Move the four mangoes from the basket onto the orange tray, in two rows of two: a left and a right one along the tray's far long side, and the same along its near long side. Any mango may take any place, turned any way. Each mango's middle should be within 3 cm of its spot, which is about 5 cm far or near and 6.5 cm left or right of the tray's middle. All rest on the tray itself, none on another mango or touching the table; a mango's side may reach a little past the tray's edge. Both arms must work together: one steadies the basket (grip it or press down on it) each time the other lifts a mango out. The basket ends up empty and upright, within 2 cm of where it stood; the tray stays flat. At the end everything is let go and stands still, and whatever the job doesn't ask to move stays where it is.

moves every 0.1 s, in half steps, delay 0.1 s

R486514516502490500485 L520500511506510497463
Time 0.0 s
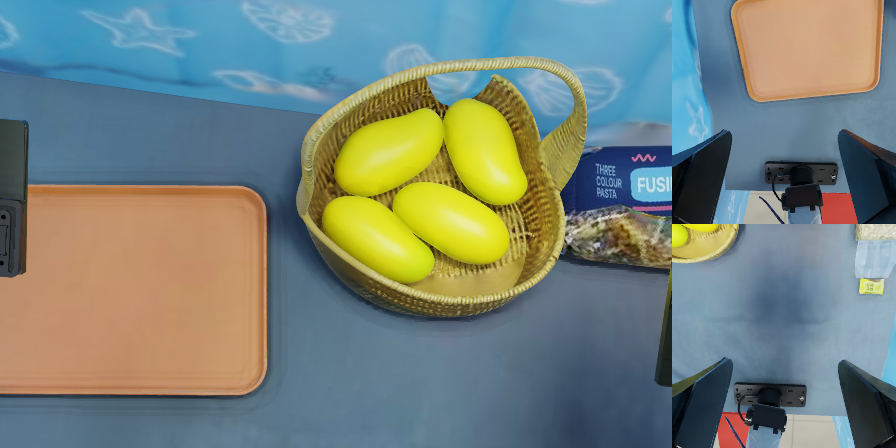C571 R567687297503588548600501492087 L432689317504588547599501490087

R474528530506478499485 L540500520511520494463
R461544547510466500490 L561500531515532492478
R450544556516458500500 L578496536521540489500
R457522549520464499500 L567490530521534489500
R455516551524464500500 L567490530522534486500
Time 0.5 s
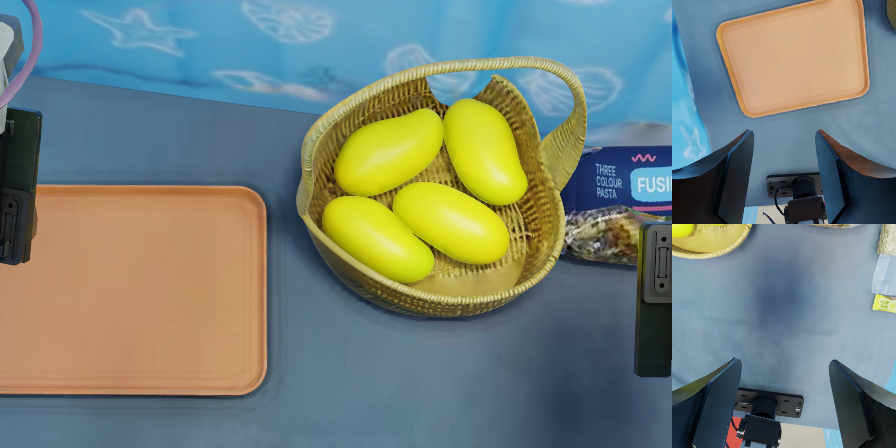C571 R561698303495589545600502507072 L441691322513585550597499476050

R452518554526460500500 L572486531524538486500
R456518545522464501500 L567484526522534486500
R451522550522462501500 L571478527524538486500
R450524554524460500500 L575478529526538486500
R453522548522462501500 L568482524524536486500
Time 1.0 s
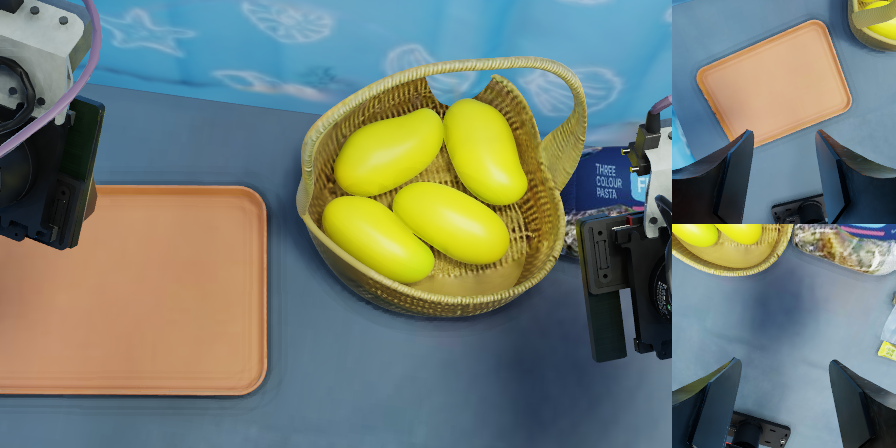C571 R554705310485585550596501527072 L451691328527579555591497459050

R451526550522460501500 L573484525524538486500
R448532557525458502500 L577480529526540486500
R451532550521462503500 L571478525524536486500
R448538555519460503500 L575482527524538486500
R446542559521460503500 L577488529524540486500
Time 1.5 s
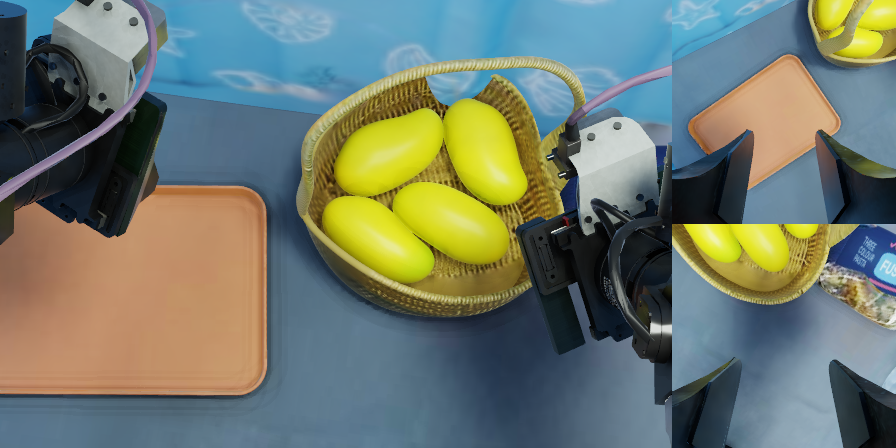C571 R546713317475581553589498546072 L462690332542571556581498442050

R449544552516462502500 L573492527520536487500
R447548553516460502500 L577494529520538487500
R448548557519458503500 L578496532522540486500
R449548552517460503500 L575498529520538487500
R451554552515460504500 L577498527520538487500
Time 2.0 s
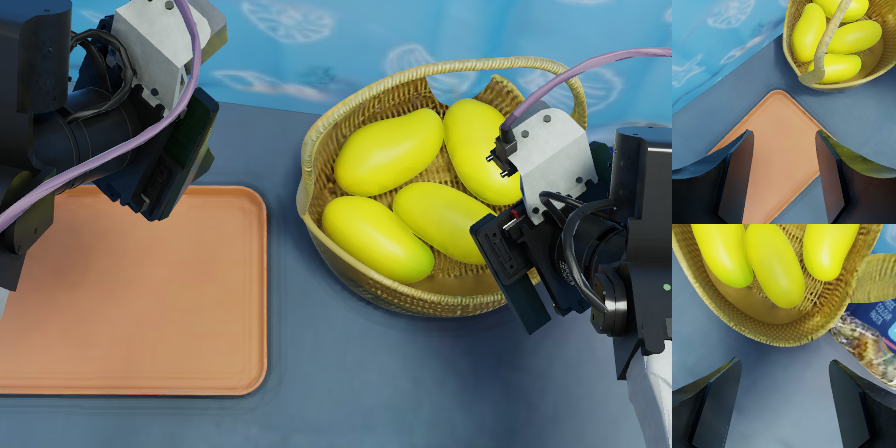C571 R538724325464578551577495563072 L474691337556563554569501427050

R452556554515460506500 L577494527522538486500
R452558554515460506500 L577494525522538486500
R457566547511460506500 L577496525522538486500
R462562540509462507500 L574496523520538487500
R467556535507466507500 L568496520518534487500
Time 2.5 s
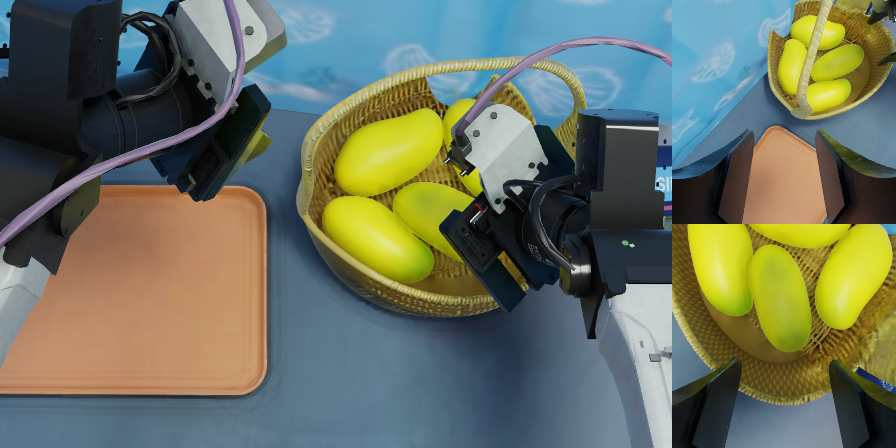C571 R533738333454576546564493577072 L485691342569554549555506416050

R472544531507470507500 L559496515517532489500
R475520524509478507500 L544492507515524490500
R481498519509484505500 L543492505513524490500
R482486517511488504500 L543494505513522490500
R484486515509490505500 L543498505511522492500
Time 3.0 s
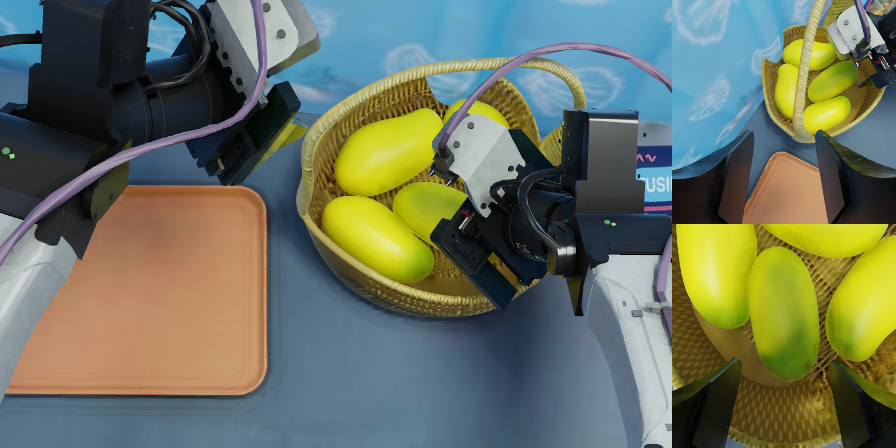C571 R531745335449576541557494582072 L492691344576548545546510412050

R484488513507492505500 L541500504511522492500
R483488511505492505500 L537500502509520493500
R487490508505494505500 L537498502509520493500
R489496506503494504500 L537500502509520493500
R494502501 L536502500507520493500
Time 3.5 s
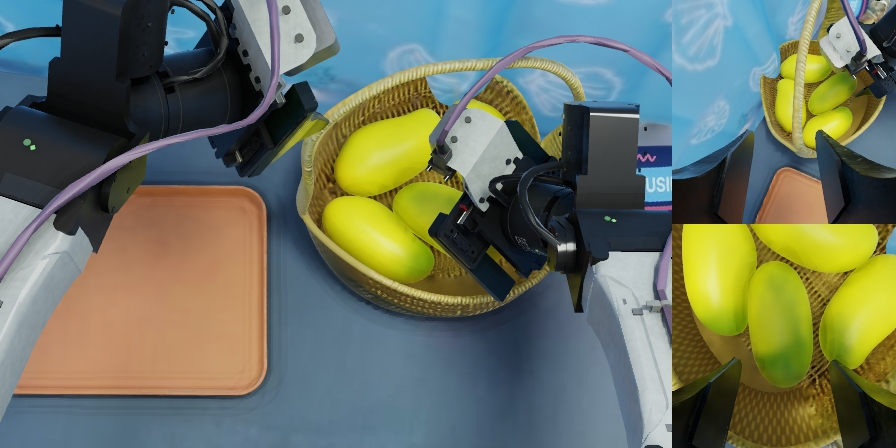C571 R530743337446573542554492584072 L496692346579544541540513409050

R496504499 L530500499505516495500
R500502498 L524498496505514495500
L520496497503512495500
L517494495503510495500
L517494495503510495500
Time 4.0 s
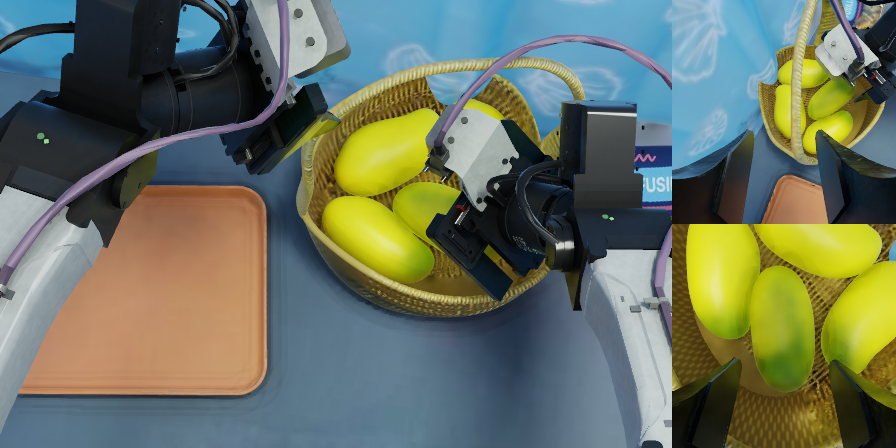C571 R529743337445573541553492584072 L498692346581544540537514408050

L516494496503510495500
L514496498503508495500
L510498498502506498500
L506498499
hold
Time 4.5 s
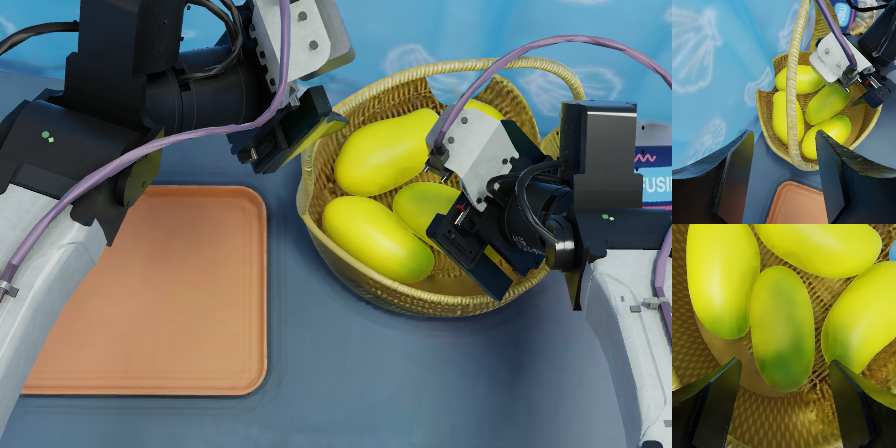C571 R529743337445573541553492584072 L500692346583542537534515407050

hold
hold
hold
hold
hold
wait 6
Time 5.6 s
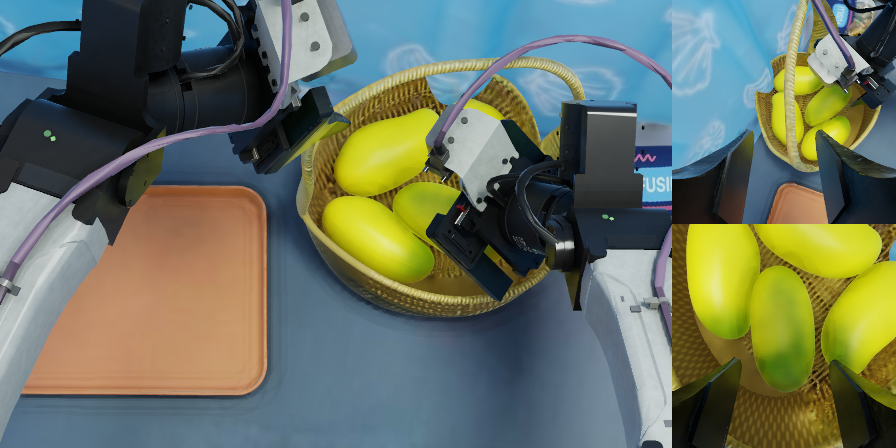C571 R529743337445573541553492584072 L500692346584541536533515407050

hold
hold
R495518505495498493500 L512512502500496500500
R487532508490496487500 L525520506500494500500
R487538508490496485500 L528522508500492500500
R488544502490498487500 L522532513496490501500
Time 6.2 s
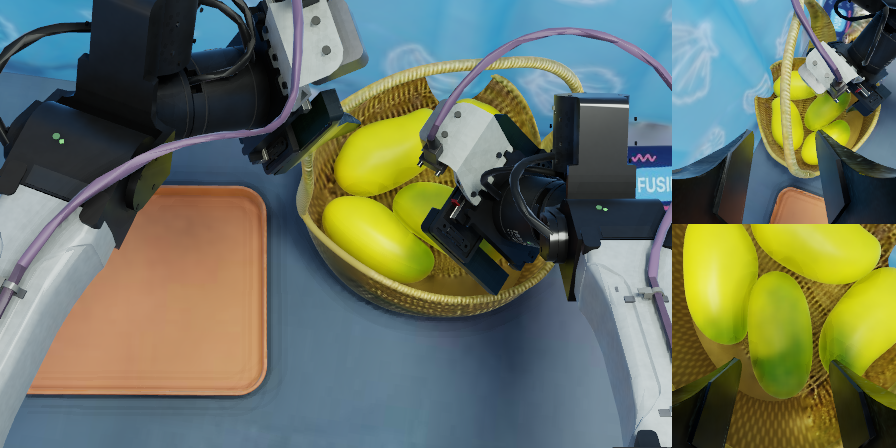C571 R527745339446575539551493586072 L504691345584540536532517407050

R496538501492500489500 L513540520494488501500
R499534504496502490500 L511544521494490501500
R499530508499502492500 L509542519494490501500
R499524508501502494500 L508536515494490501500
R498524510 L508532515494492501500
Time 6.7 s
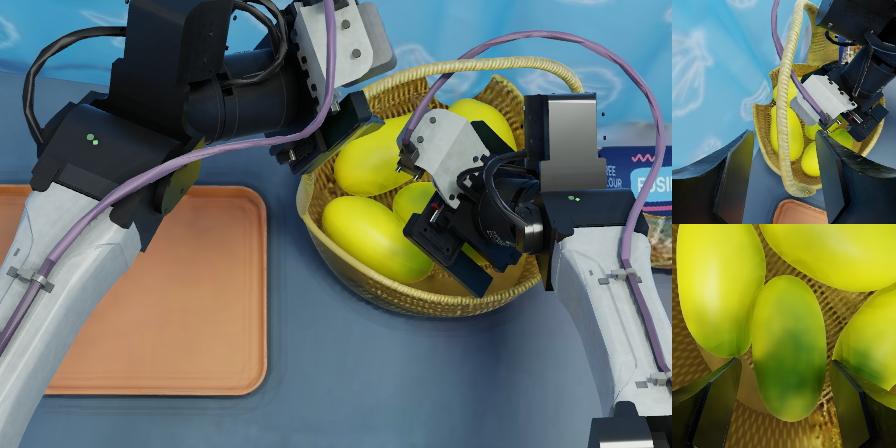C571 R526750338448578535550495586072 L507694347584540537533517407050

R496526513 L508532513494492501500
R496528513 L508534515494492501500
R498526510 L504528514496492501500
R499522508 L500524510496492501500
R501518508 L497522509496492501500
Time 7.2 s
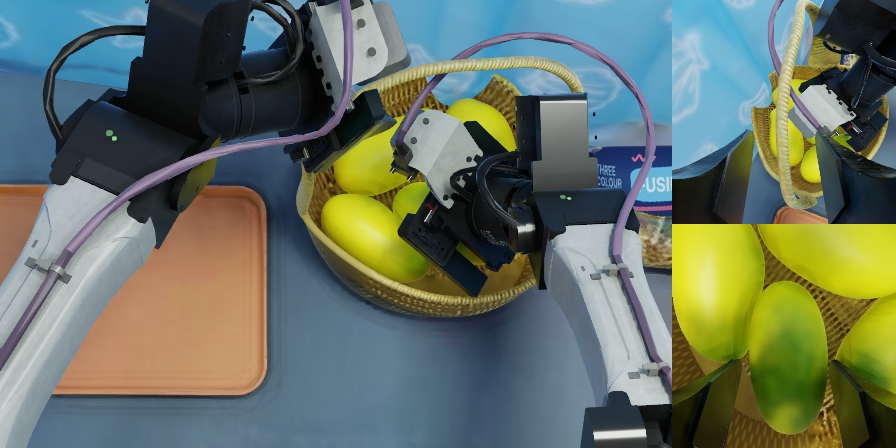C571 R525752339448578535549494587072 L509696348584540537533517407050

R501518506 L497522507494492501500
R501518506 L495524507494492501500
R501518506 L495524507494492501500
R503516504 L497522505496494501500
R502512500 L499512504
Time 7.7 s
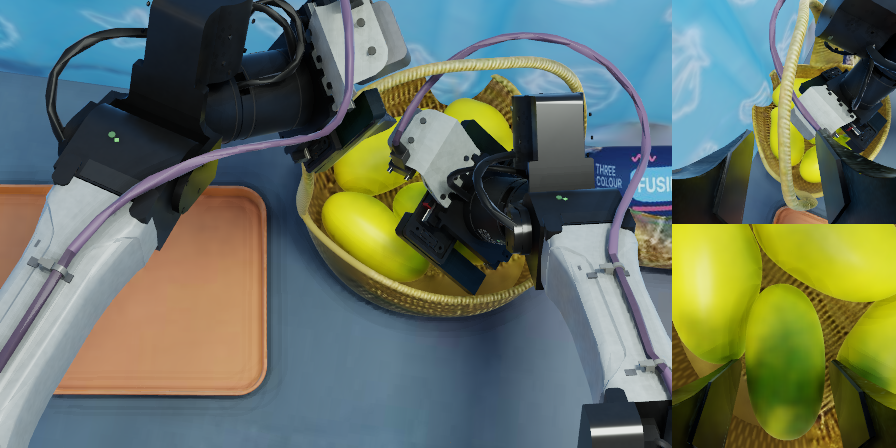C571 R525753340449578536550492586072 L509698349583541538535515408050

R502506500 L498504502
hold
hold
hold
hold
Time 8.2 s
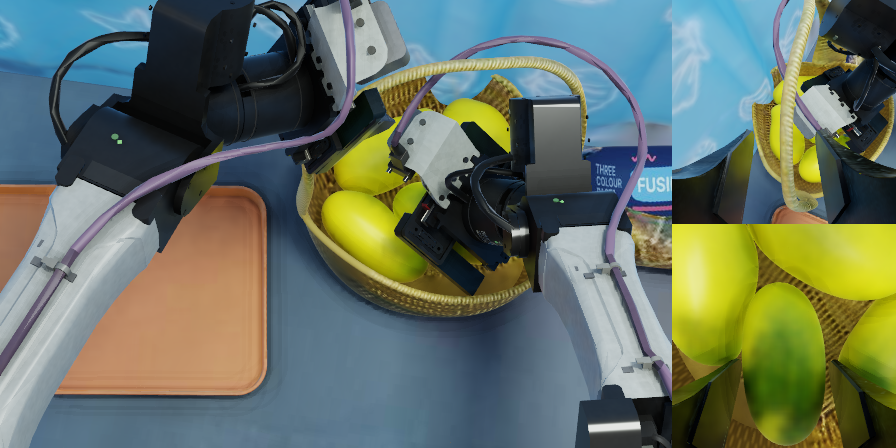C571 R525754340450578537551492586072 L508699349582541539536515408050

hold
R500502498498500500460 L500500498500500500460
R500502498498500500460 L500498500500500500460
R500502498498500500460 L500498500500500500466
R500500498498500500460 L500496500500500500488
R500500498498500500460 L498496500500500500492
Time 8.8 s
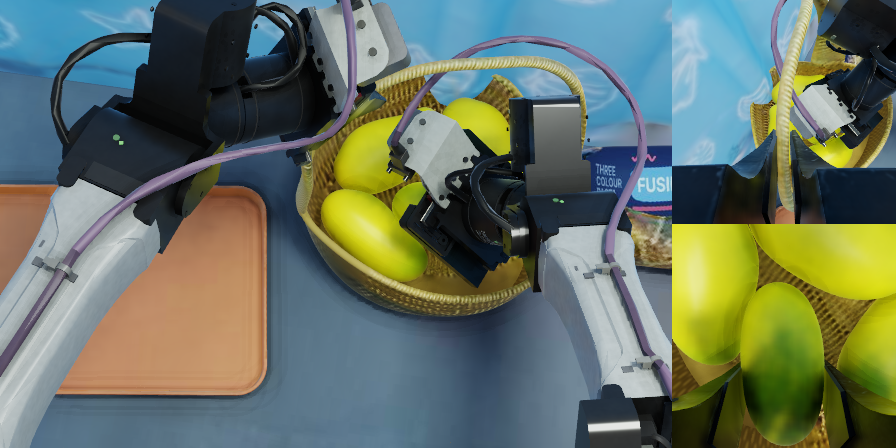C571 R525754340450578537551492586055 L509699349582541539536515408009

R502500498498500500460 L498496500500500500492
R500500498 L498496500500500500492
R502490498503500508490 L498498500
R504480497506498515490 L500498500
R503450491511498529490
R497420482516496538490
R495420483515496534490
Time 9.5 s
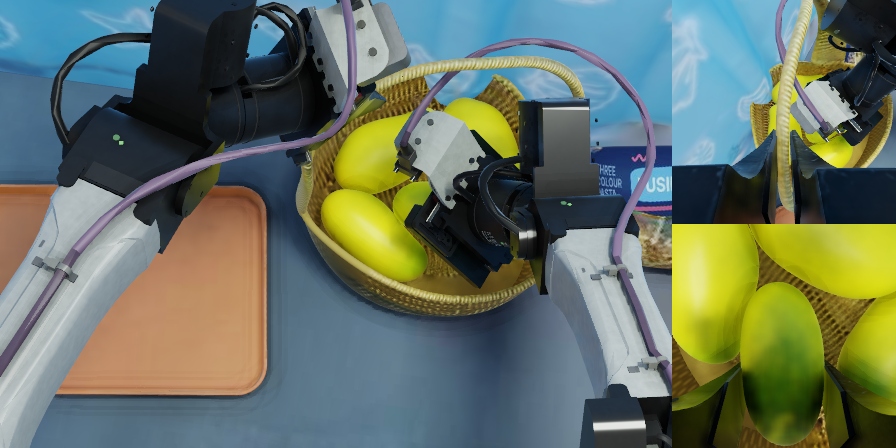C571 R526753339444575537552496586055 L509699349582541539536515408009

R485396480519494533490
R475382471522492535490
R472372462524492537490
R475386471521492531490
R467398467521490529490
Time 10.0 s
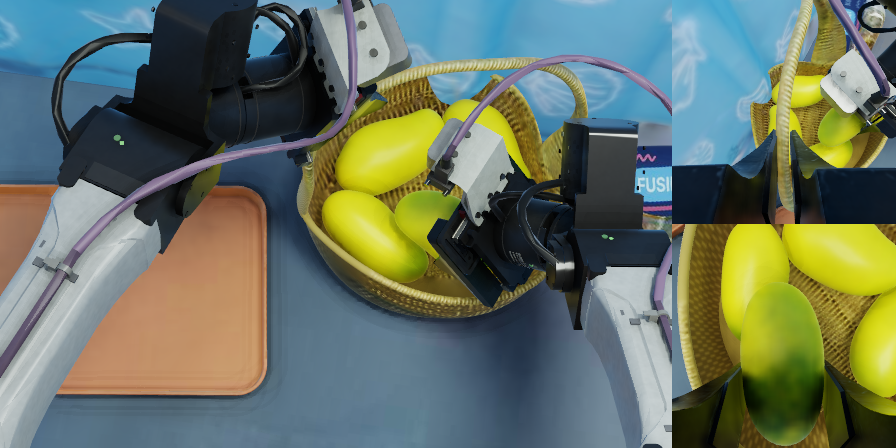C571 R524740333433562540551500586055 L509699349583541539536515408009

R455408456516488528490
R446412440514488528490
R455414456518490524490
R441422457517488520490
R432434454515486516490
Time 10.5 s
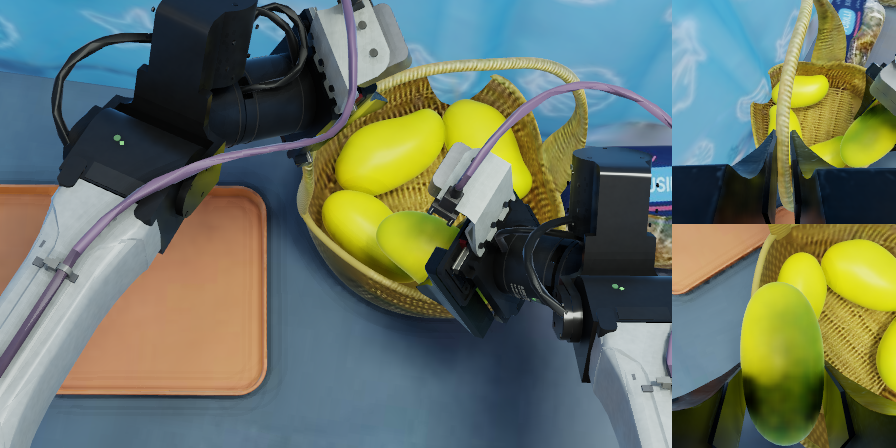C571 R518732324426554540549503587055 L509699349583541539536515408009

R422442441512484514490
R438446455512486514490
R441450461512488512490
R436458463512490510490
R422466453509488507490
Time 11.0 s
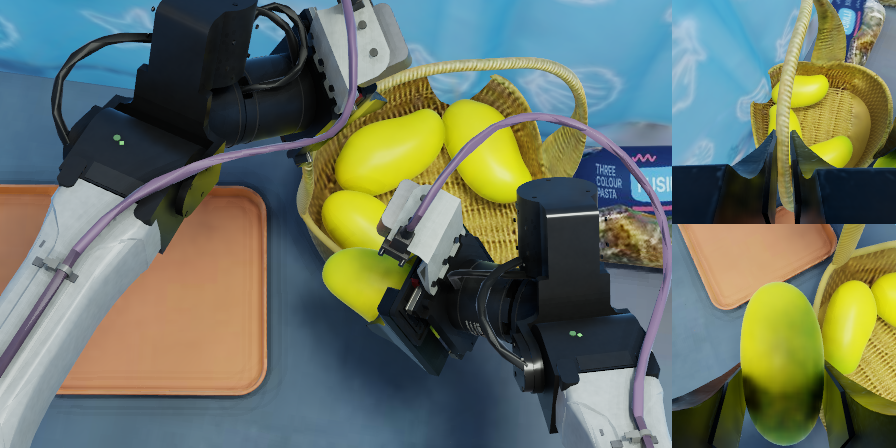C571 R506730314421552532541507591055 L509699349583541539536515408009

R440464467511492506490
R442466481511496504490
R439472485509498503490
R426480481506496501490
R439480487507496503490
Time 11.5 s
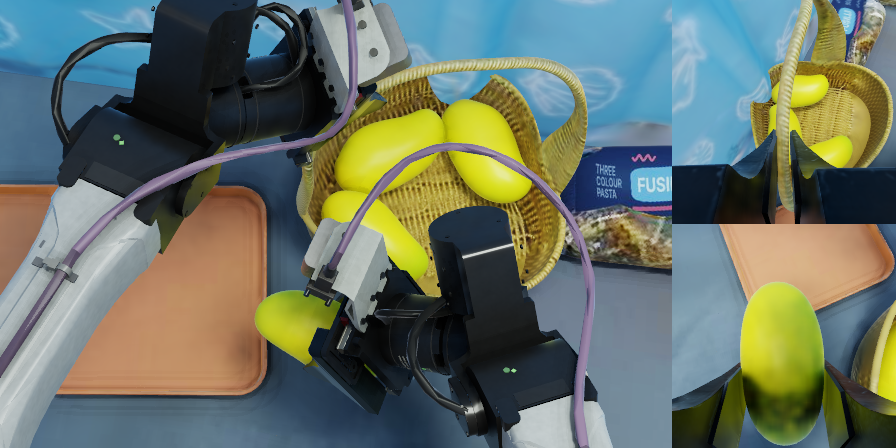C571 R491730305419553523533511594055 L509699349582541539536515408009

R441486499504498501490
R434494508502500500490
R416498509500498500490
R427482513507498503490
R429476523507502503490
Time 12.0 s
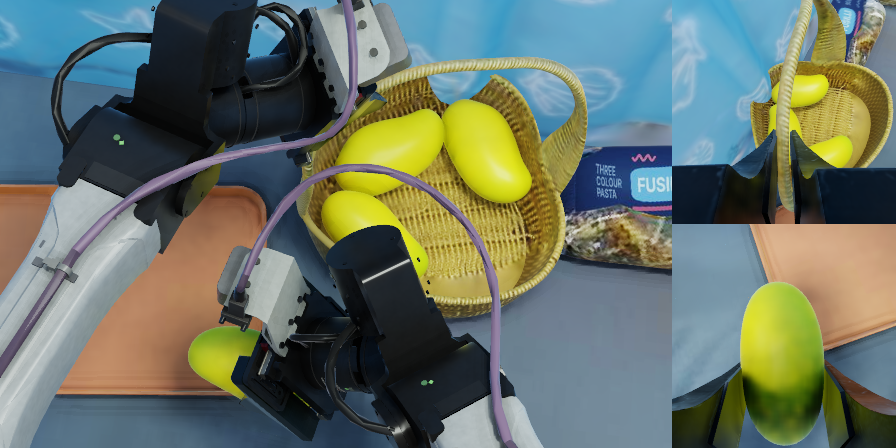C571 R477736300420559514529517594055 L509699349582541539536515408009

R423478528507502503490
R409484528505500503490
R426484521505500503490
R429484523503502504490
R421482528501502504490
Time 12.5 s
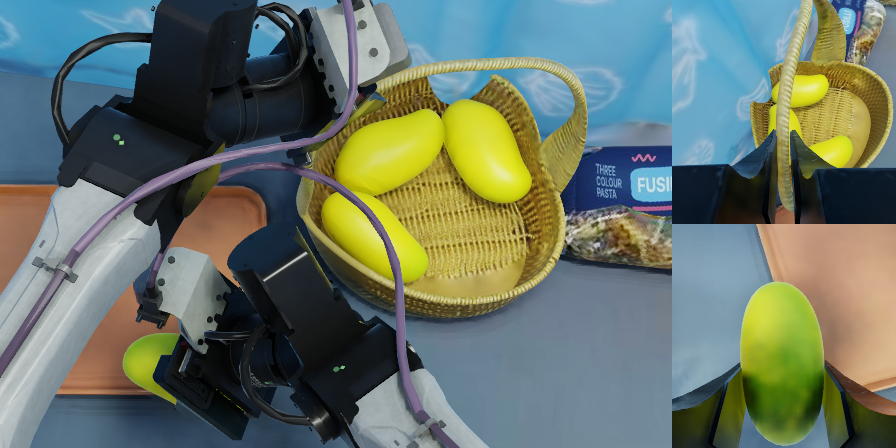C571 R464739300422562510528520594055 L509699349582541539536515408009

R409486528498500502490
R428490519
R433494514496500499490
R431496515491500497490
R416498519489498496490
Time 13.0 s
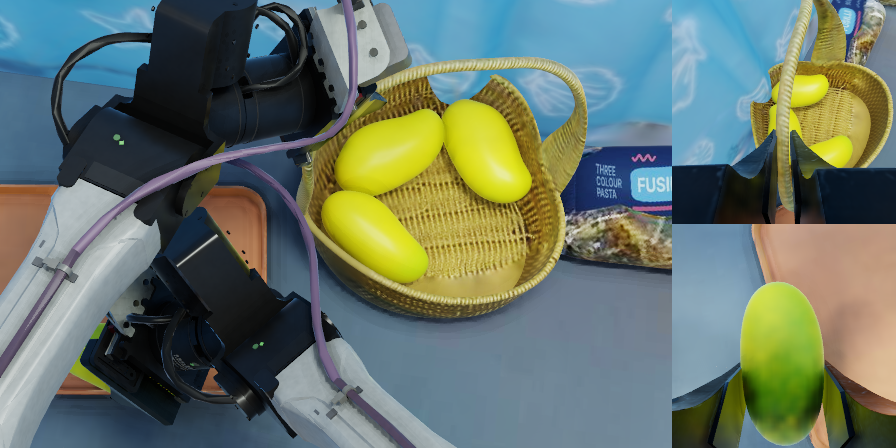C571 R448741304423563506526523594055 L509699349582541539536515408009

R437500510491498495490
R442506507487498492490
R442508507484498490490
R435508514484498490490
R448516502482496489490
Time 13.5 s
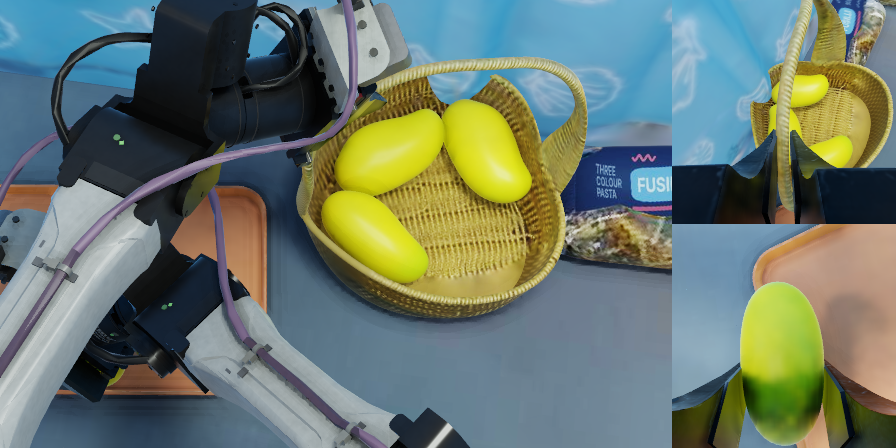C571 R433745308425566500525529592055 L509699349582541539536515408009

R463518494480496487490
R474516492480496487490
R489506492484496490490
R498506486484496490490
R502506484485494492490
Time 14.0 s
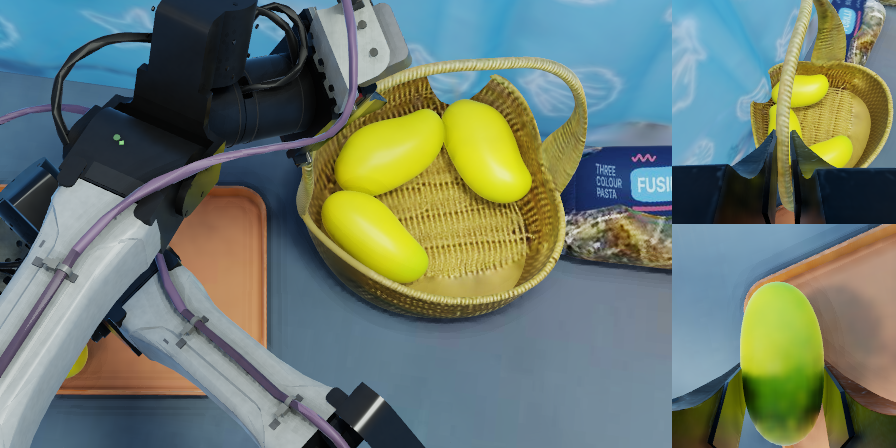C571 R426751309431572493526535590055 L509699349582541539536515408009

R496506486485494494490
R498502486487494496490
R502500484490494498490
R501498482492494501490
R500504484492494503490
